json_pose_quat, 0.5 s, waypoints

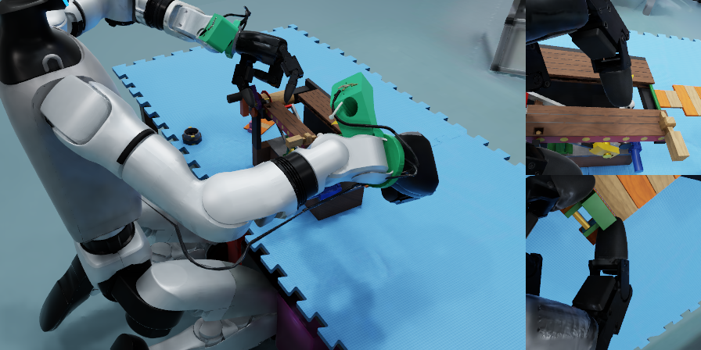R 373 -240 179, 5 59 -80, 100 -7 0, 21, tips 7 72 125, 3 102 118, -42 46 51. L 319 -33 213, -29 -59 -75, -74 64 -22, 52, tips -8 -57 130, -9 -117 125, -46 -48 60. Camera -94 -681 655, 41 67 -62, 85 -53 0
{"right": {"position": [0.373, -0.240, 0.179], "rotation": [0.212, -0.696, -0.647, -0.229], "gripper": 0.021, "thumb": [0.007, 0.072, 0.125], "index": [0.003, 0.102, 0.118], "middle": [-0.042, 0.046, 0.051]}, "left": {"position": [0.319, -0.033, 0.213], "rotation": [0.263, 0.354, -0.866, 0.236], "gripper": 0.052, "thumb": [-0.008, -0.057, 0.130], "index": [-0.009, -0.117, 0.125], "middle": [-0.046, -0.048, 0.060]}}

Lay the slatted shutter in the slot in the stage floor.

{"right": {"position": [0.374, -0.216, 0.178], "rotation": [0.212, -0.698, -0.645, -0.228], "gripper": 0.000, "index": [0.003, 0.103, 0.118]}, "left": {"rotation": [0.263, 0.355, -0.866, 0.235], "gripper": 0.057, "index": [-0.009, -0.116, 0.125]}}
